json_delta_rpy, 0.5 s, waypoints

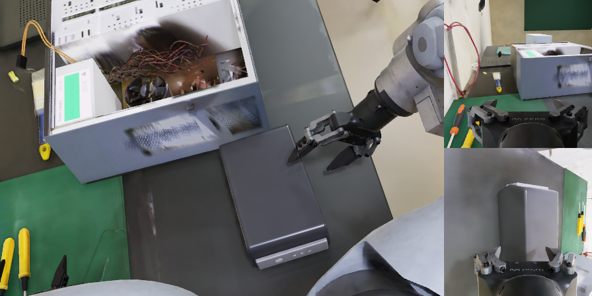R 362 -238 84, -1 72 -70, -1 70 72, 81. L 302 210 129, 95 -18 -26, -18 -98 0, 102. Camera -69 -189 865, 54 9 -84, -17 -96 -21

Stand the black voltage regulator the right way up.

{"right": {"position": {"x": -7.9, "y": 7.2, "z": -3.2}, "rotation": {"roll": -1.0, "pitch": 0.2, "yaw": 2.6}, "grip": 0.79}, "left": {"position": {"x": 37.1, "y": -161.9, "z": -58.4}, "rotation": {"roll": -2.8, "pitch": -3.3, "yaw": -31.3}}}
